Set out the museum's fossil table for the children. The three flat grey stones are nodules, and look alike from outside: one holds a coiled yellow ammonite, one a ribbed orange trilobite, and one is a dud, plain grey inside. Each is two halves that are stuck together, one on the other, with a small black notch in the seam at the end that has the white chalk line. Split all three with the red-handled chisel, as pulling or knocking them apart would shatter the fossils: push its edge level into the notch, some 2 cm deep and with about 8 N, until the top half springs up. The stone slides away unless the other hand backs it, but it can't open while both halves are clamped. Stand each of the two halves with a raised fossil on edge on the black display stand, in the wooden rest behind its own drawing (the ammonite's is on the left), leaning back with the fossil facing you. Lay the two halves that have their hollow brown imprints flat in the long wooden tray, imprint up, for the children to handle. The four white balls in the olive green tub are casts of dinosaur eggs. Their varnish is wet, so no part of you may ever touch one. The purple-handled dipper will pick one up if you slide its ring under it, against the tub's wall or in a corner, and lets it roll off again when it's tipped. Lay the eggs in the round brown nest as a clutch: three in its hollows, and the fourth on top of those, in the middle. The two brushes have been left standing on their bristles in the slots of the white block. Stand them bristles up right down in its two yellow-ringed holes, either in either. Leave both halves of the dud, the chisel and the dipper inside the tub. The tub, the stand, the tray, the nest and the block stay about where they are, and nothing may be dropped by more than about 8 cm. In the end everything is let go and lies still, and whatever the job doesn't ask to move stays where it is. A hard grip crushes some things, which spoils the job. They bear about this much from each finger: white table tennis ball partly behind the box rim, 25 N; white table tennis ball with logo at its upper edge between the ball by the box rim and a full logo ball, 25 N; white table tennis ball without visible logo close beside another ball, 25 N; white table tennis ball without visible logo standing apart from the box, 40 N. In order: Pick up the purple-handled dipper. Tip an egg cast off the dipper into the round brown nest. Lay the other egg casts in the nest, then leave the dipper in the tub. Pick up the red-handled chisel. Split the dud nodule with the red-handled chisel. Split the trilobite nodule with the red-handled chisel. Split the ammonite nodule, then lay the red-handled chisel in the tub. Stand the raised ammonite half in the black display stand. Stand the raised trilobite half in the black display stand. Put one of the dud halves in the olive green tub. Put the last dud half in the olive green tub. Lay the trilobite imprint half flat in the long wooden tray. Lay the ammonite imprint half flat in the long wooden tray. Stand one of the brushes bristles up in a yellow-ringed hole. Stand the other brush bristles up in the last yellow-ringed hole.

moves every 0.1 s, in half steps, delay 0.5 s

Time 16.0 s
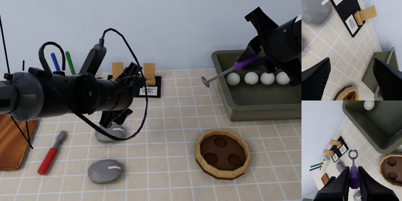C546 R545577353471578556570557457014 L486607358532573560560435547066

R523582525511476459490 L433544519467564561500
R509586513505486479490 L447540508474546543500
R502578509505492490490 L462536500482528528500
R500554506 L477526496490512512500
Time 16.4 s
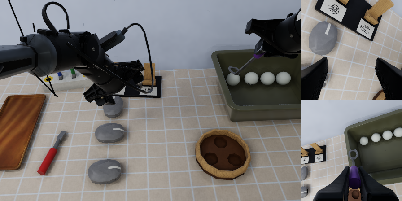C546 R555578361492576565599515495014 L479613366521590538593469522073

R497534503 L485516498494504505500
R497516503 L489506500
R497508503 L489498500
R499504501 L490496498
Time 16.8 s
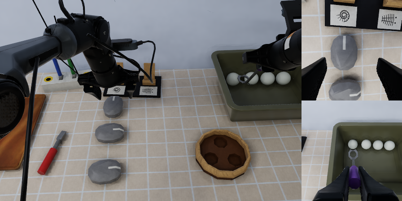C546 R559592364498575566600498505014 L472620369505598521600496495076

R499504499 L489496497
R499504499 L489496497
L489496497
L490496498
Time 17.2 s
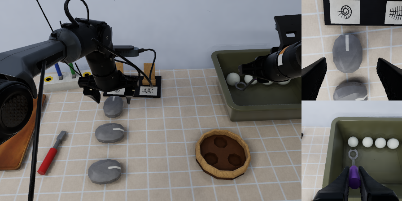C546 R558596364498574567600497506014 L471623369504598519600498493076

L494496500
L497496500
hold
hold
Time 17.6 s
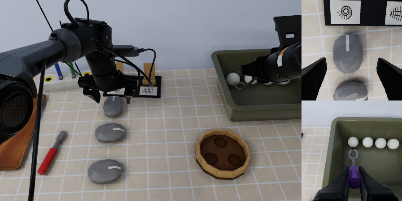C546 R558596364498574567600497506014 L471623369503598519600498493076

R500522508499502501490
R501544518
R500554527499504501490
R502552531
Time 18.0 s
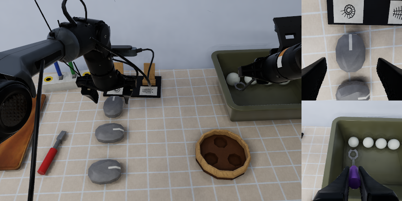C546 R558596364498574568600497507014 L470623369503598518600498494076

R503532535
R503510541
R504498545
R507496546
R508496539
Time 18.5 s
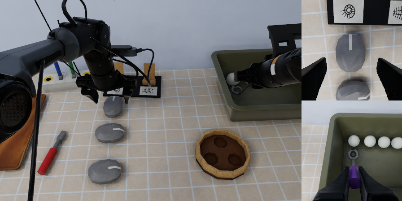C546 R558605367498575567600498505014 L470623369503598518600498494076

R510496532
R511498520
R511496515
R511496509
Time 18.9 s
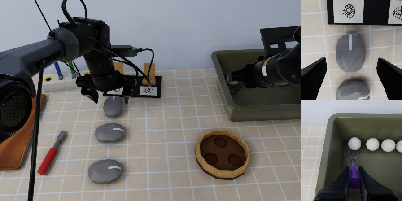C546 R557606373497574568600498506014 L470623369503598518600498494076

R513496505
R510476490506504500490
R507456478513502502490
R498424450513500502490
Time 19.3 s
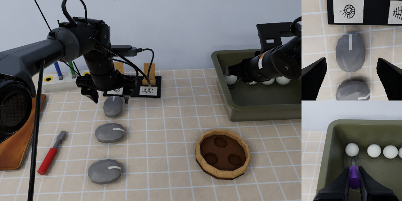C546 R556607377497574568600498506014 L470622369503598518600498493076

R484398436510496502490
R475390420506494500490
R473398406501494499490
R470428388499494499490
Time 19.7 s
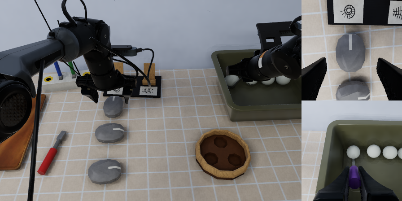C546 R557605376498573568600498505014 L470622369503598518600498493076

R469450379496492498490
R465470368496492498490
R466482363496492498490
R467496367497494500490
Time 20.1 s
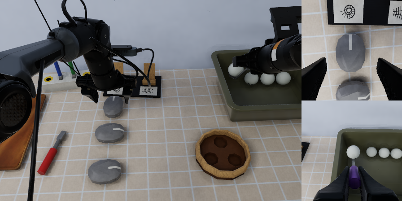C546 R553588364495568573600499508014 L470622369503598518600498493076

R471508374499494499490
R479520397
R486526417499498499490
R495520445
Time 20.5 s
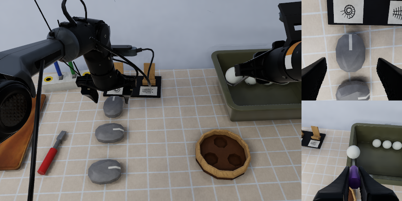C546 R546580343490569572599499515014 L470622369503598518600498493076

R501514463
R508506482
R510502493
R513498499
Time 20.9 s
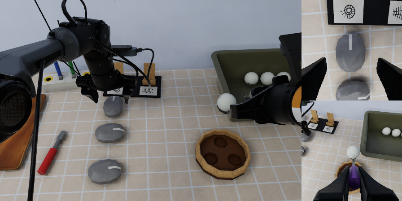C546 R539583324485569571598500521014 L470622369503598518600498493076

R513498499
R513498499
R513498499
R510498499
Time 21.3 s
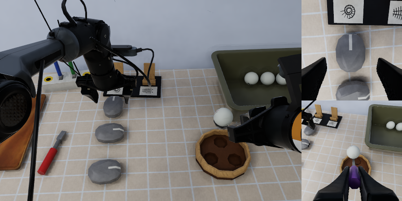C546 R538585320484569571598500521014 L470622369503598518600498493076

R506498500
hold
hold
hold
R505524512484498506490
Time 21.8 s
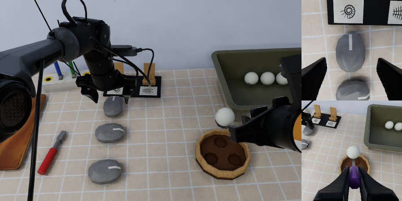C546 R539585320486569571598499520014 L470622369503598518600498493076

R509550524470498514490
R509568533460496521490
R501572540458494525490
R500552538465494527490
R500530535472496523490
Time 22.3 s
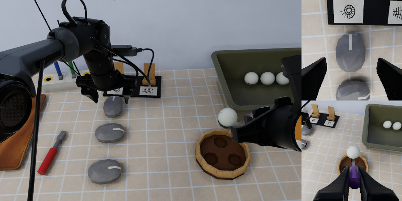C546 R541585320487570570598498519014 L470622369503598518600498493076

R500510533478498520490
R505502528479500519490
R506500524478500518490
R508500523478500518490
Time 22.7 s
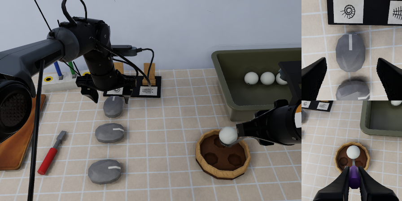C546 R544598324479584549597514518014 L470622369503598518600498493076

R508500523478500518490
R509500522478500518490
R508500523479500519490
R506502521479500519490
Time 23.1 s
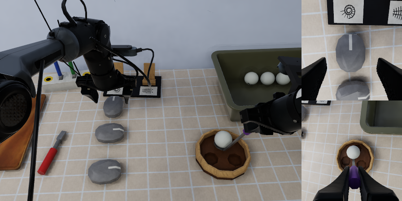C546 R545599328470587538595526516014 L470622369503598518600498493076

R506502521479500519490
R506502521478500518490
R506500519482500516490
R504500516485500514490
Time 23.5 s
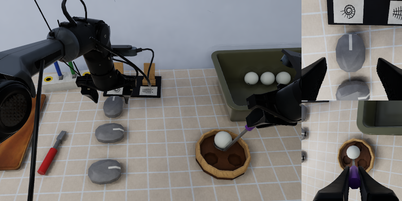C546 R547600331463589527593535512014 L470622369503598518600498493076

R501500513490500512490
R500498511493502510490
R500498508495502507490
R498498507
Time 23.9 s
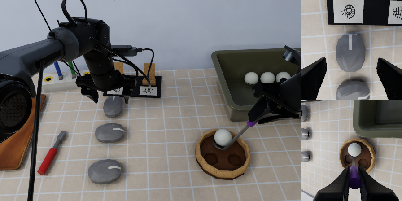C546 R549600334456588517590544508014 L470622369503598518600498493076

R492494500
R485488490500502503490
R477466478513502496490
R471448469525502488490
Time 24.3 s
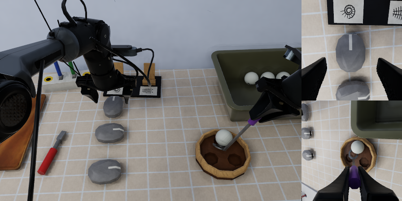C546 R550600335453587512588547506014 L470622369503598518600498493076

R481432479532504481490
R494424497538506479490
R525420536536510477490
R552416571535514476490
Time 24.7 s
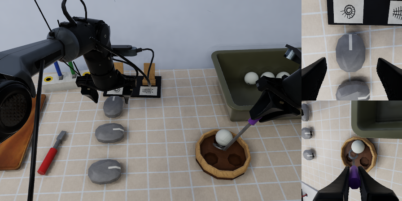C546 R548598333453587513588547506014 L470622369503598518600498493076

R572432605539516475490
R585454618541518473490
R589498625541518473490
R588524631541516473490
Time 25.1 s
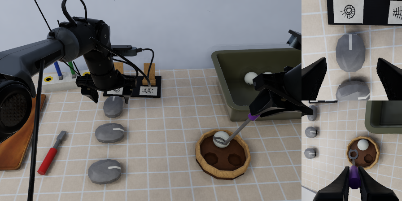C546 R546587330464589528593534513014 L470622369503598518600498493076

R575548616536514477490
R563568597530512480490
R547572571523508487490
R535568555519508491490
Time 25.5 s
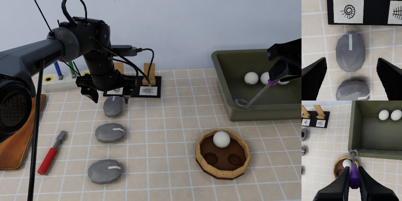C546 R558579345481585548598516511014 L470622369503598518600498493076

R525548539514506495490
R517532530511504498490
R511514520508502500490
R508506514507502502490
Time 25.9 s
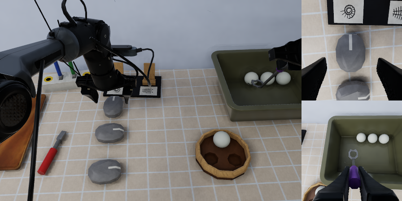C546 R569589361494578562600501507014 L470622369503598518600498493076

R507502510
R505502509
R505502509
R505502509
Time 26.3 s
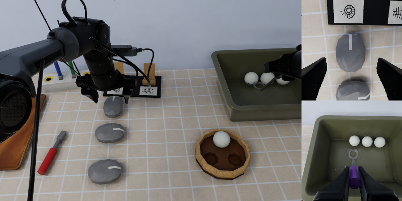C546 R571596365498575566600498506014 L470622369503598518600498493076

R504502507
R501502504
hold
hold
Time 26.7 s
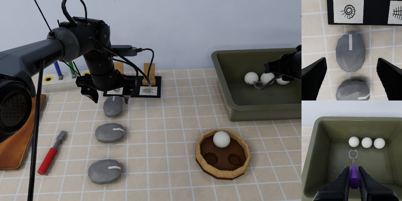C546 R572596365498575566600498506014 L470622369503598518600498493076

hold
hold
R500524506
R500548511
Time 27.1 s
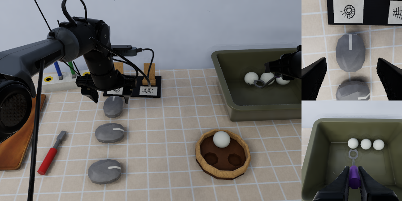C546 R572596366498574567600498505014 L470622369503598518600498493076

R499556517
R498552521
R497528530
R497510535
R497496541
R497496541
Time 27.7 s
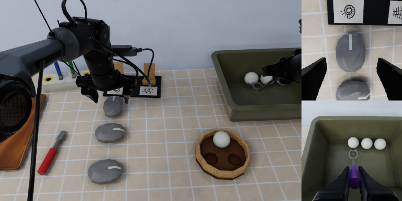C546 R572602367498574567600498505014 L470622369503598518600498493076

R499496534
R499496528
R501496518
R500496511
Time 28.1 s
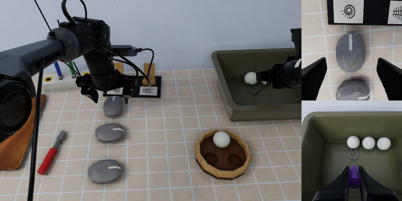C546 R572606372498574568600499505014 L470622369503598518600498493076

R500496506
R500496503
R496472484504500502490
R493448469513498502490
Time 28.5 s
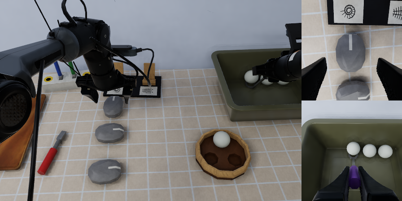C546 R572607377498573568600498505014 L470622369503598518600498493076

R481416438511496500490
R469390420511492500490
R457384401506490500490
R449396386501486499490
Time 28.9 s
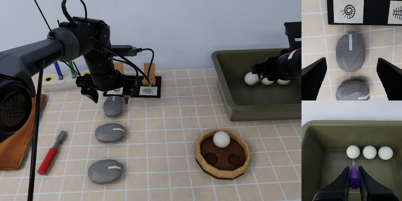C546 R572607378498573568600499505014 L470622369503598518600498493076

R446428368497486500490
R443454356496484498490
R442476349496484498490
R444488348496484498490
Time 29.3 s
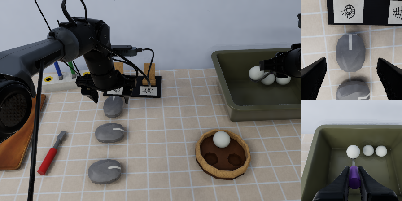C546 R569591366495569573600499508014 L470622369503598518600498493076

R445504349497486500490
R446516354497488500490
R458524375499490499490
R469524395499492499490
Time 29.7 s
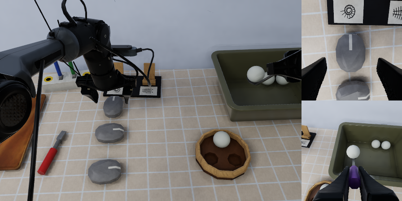C546 R559581344488569572599499517014 L470622369503598518600498493076

R483516429
R492510450
R501502475
R506500489
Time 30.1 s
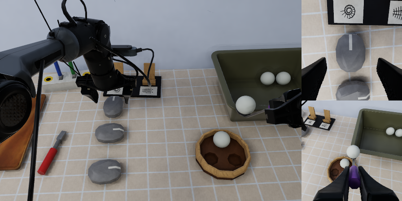C546 R548582320481569569596500527014 L470622369503598518600498493076

R509498498
R509498498
R509496498
R510496499
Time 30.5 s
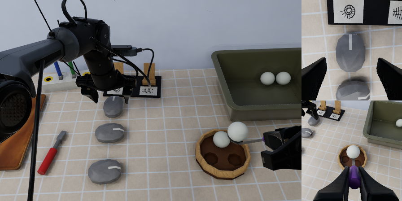C546 R545585310479570568596500530014 L470622369503598518600498493076

R507498499
R503498500
hold
hold
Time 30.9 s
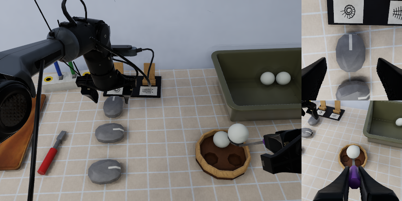C546 R545585310479570569596500529014 L470622369503598518600498493076

hold
hold
R504516504495498507490
R508534506494498514490
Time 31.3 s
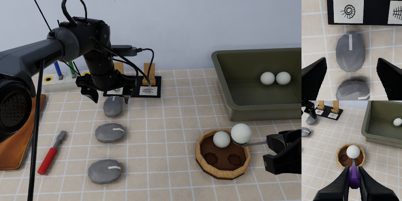C546 R546585309481570569596498528014 L470622369503598518600498493076

R510546507491496519490
R505550509491496522490
R505548512492498524490
R507548513492498524490
R508550514491500522490
R509548513491500519490
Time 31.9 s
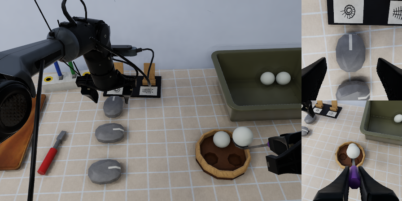C546 R548589310478571566596504528014 L470622369503598518600498493076

R508534514495502515490
R512526513497502517490
R517524512495502521490
R518522508493500525490
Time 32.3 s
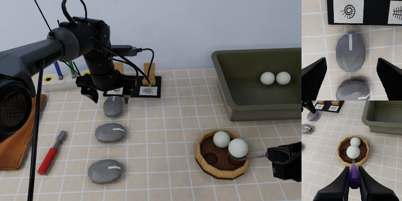C546 R549597310468572561594518529014 L470622369503598518600498493076

R514518506492498529490
R513514505492498532490
R513514502492498532490
R511512503492498532490
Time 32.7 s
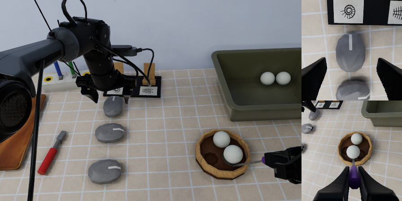C546 R552602312461571559592528527014 L470622369503598518600498493076

R511512503493498534490
R511512503493498534490
R510510505493500534490
R508508503495500530490
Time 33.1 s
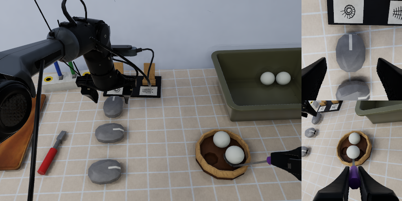C546 R555605313451567555587543525014 L470622369503598518600498493076

R506506503496498525490
R503504503496498520490
R501502501498498515490
R499500501500498508490
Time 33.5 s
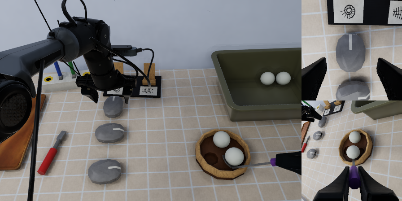C546 R558608314440560552578559522014 L470622369503598518600498493076

hold
R489492500
R479486498
R470460495505500490490
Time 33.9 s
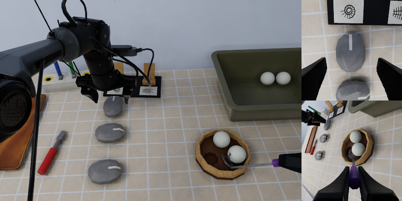C546 R559609314434555550571567520014 L470622369503598518600498493076

R469440493508502479490
R477428502508506471490
R488424514508508465490
R521420552508514465490
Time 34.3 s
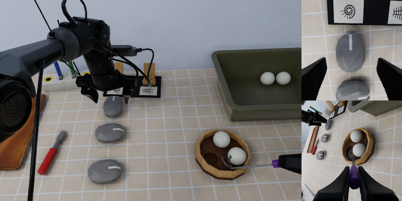C546 R558608313433555550571568521014 L470622369503598518600498493076

R549420583508518465490
R571422609508520465490
R580426619506520465490
R584450629506522465490
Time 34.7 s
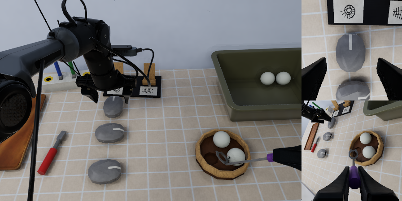C546 R552597313441562552580555525014 L470622369503598518600498493076

R585470634507522463490
R585496636507520463490
R584510638510520464490
R573534620510518469490
